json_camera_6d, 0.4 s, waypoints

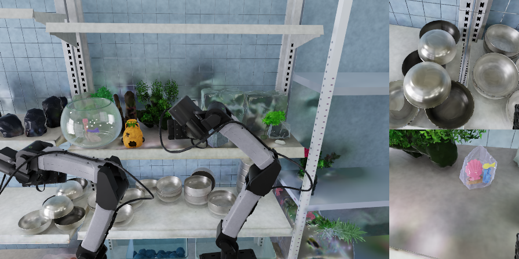R -38 -2 986, -27 -1 96, 96 -4 27, 93. L -515 164 985, -12 19 98, 99 -8 14, 94. Camera 833, 1 -92 -38
{"right": {"position": [-0.038, -0.002, 0.986], "rotation": [-0.040, -0.999, -0.017, 0.962, -0.043, 0.270], "gripper": 0.093}, "left": {"position": [-0.515, 0.164, 0.985], "rotation": [-0.106, -0.979, 0.174, 0.987, -0.083, 0.137], "gripper": 0.094}}

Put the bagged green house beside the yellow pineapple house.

{"right": {"position": [0.074, 0.006, 0.998], "rotation": [-0.034, -0.999, 0.009, 0.995, -0.034, 0.090], "gripper": 0.094}, "left": {"position": [-0.515, 0.164, 0.985], "rotation": [-0.106, -0.979, 0.173, 0.987, -0.083, 0.137], "gripper": 0.094}}
